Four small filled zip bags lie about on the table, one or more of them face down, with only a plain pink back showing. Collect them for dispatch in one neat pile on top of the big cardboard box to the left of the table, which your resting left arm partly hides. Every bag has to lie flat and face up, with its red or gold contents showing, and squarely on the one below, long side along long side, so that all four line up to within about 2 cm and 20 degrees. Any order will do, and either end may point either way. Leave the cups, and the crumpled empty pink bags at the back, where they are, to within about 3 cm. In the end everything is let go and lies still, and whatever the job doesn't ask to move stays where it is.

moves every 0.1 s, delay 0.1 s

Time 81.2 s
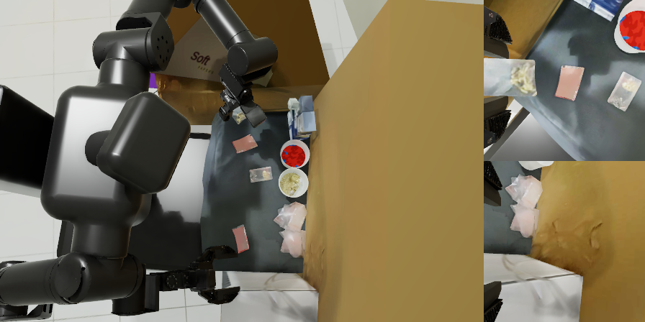C579 R501797226581559505507499400083e370726222 L495809358501600498416500445045e459711412

L494482593502536500500e464382530
L488485599502538502500e463386517
L480496603503539504500e472404506
L474507601505536506500e485433498
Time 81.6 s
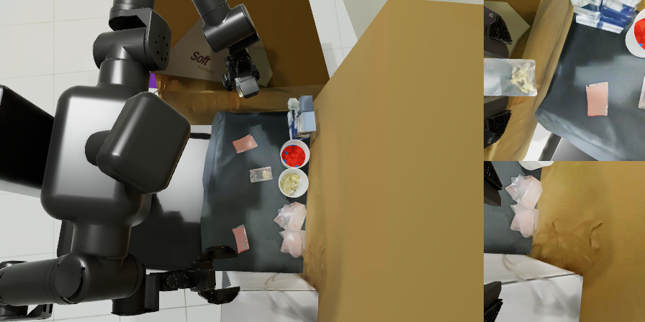C579 R501797226581559505507499400083e370726222 L499805384505600497403504477045e452686419

L476528571504523505500e498483499
L483544539503510504500
L491534507500503502500
L496517499
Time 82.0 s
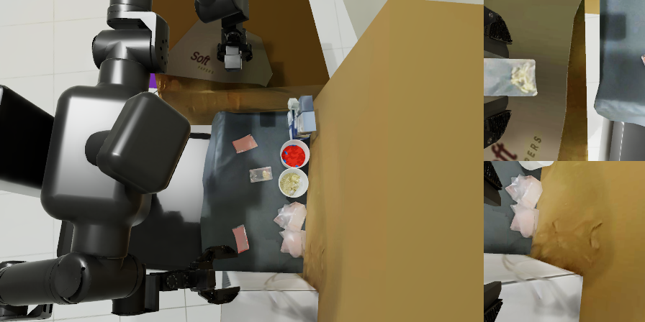C579 R501797226581559505507499400083e370726222 L492818403500600500400500499045e450679419

L500505500500500500516
L499502499499500500516
L499501499500500500513
L499501500500500501506
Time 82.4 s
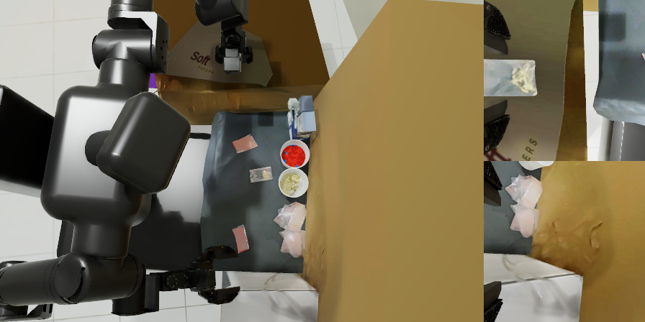C579 R501797226581559505507499400083e370726222 L493819403501600500400501499058e451682420

hold
hold
hold
hold
